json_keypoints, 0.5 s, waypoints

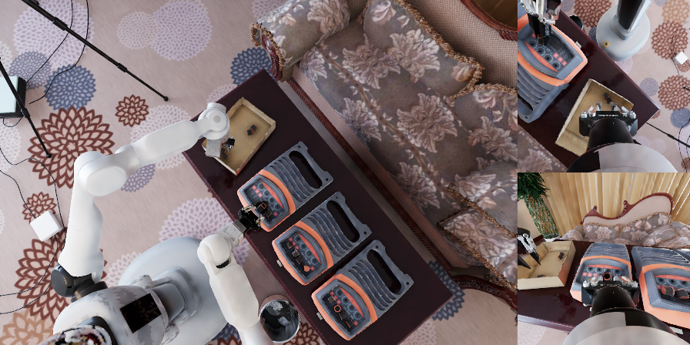R 604 89 97, 77 18 -61, 22 -98 -1, 21. L 592 350 92, 0 -2 -100, -74 67 -2, 30. Camera 500 -24 1447, 11 16 -98, 84 -55 0
{"right": {"points": [511.7, 67.6, 169.9, 599.8, 108.9, 96.7, 608.7, 68.8, 96.3]}, "left": {"points": [591.9, 352.5, 212.0, 573.8, 367.1, 91.6, 610.8, 333.3, 92.4]}}

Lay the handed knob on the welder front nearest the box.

{"right": {"points": [512.6, 67.7, 166.2, 602.4, 100.9, 92.8, 607.9, 75.9, 92.6]}, "left": {"points": [590.1, 369.9, 196.3, 572.4, 387.8, 76.2, 609.1, 351.9, 76.4]}}
